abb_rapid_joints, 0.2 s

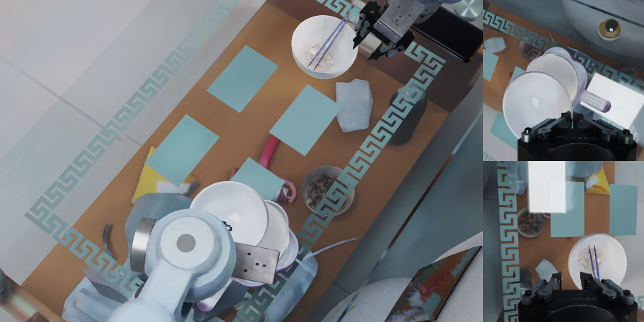R joints -86 -21 21 114 23 -19 -31, 374 -416 107, 25 0 -97, 97 0 25, 28. L joints -13 -48 57 -120 17 13 73, 350 21 140, 10 -24 -97, -40 88 -26, 4. Camera 164 211 1128, 23 -31 -92, -80 -60 0
T_ROB_R: MoveAbsJ [-85.8,-21.0,21.5,113.7,22.6,-18.8,-30.7], vmax, fine, tool0;
T_ROB_R: g_MoveTo 27.6;
T_ROB_L: MoveAbsJ [-12.7,-47.5,56.9,-120.4,16.5,13.2,73.4], vmax, fine, tool0;
T_ROB_L: g_MoveTo 3.9;

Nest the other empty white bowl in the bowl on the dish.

T_ROB_R: g_MoveTo 28.3;
T_ROB_L: MoveAbsJ [-14.6,-48.5,59.4,-121.0,16.1,13.8,72.7], vmax, fine, tool0;
T_ROB_L: g_MoveTo 0.0;
